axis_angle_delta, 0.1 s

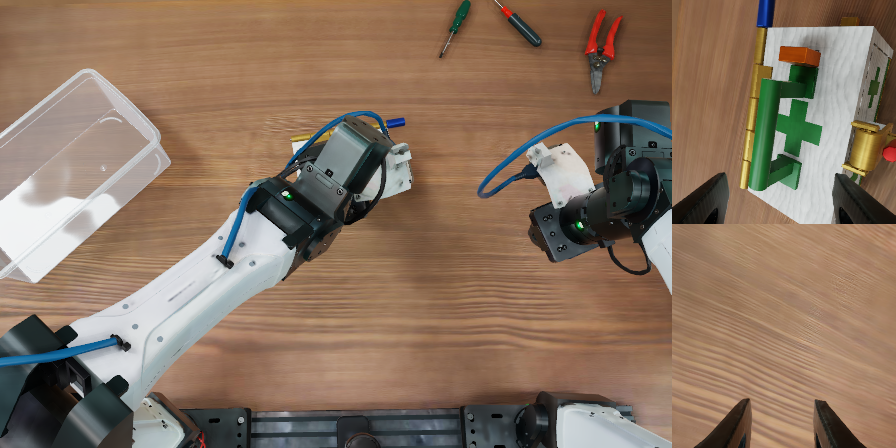R 253 -254 146, 16 7 -98, 37 -93 -1, 30. L 351 16 147, 63 -14 -76, -77 -26 -59, 50. Camera 62 27 786, 31 0 -95, -2 -100 0

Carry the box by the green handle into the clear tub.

right position: 0.0 0.0 0.0; rotation: 0.57 -0.82 -0.09 0.1; gripper: 3.0
left position: 1.8 -0.2 1.8; rotation: 0.48 0.09 -0.87 5.4; gripper: 5.0
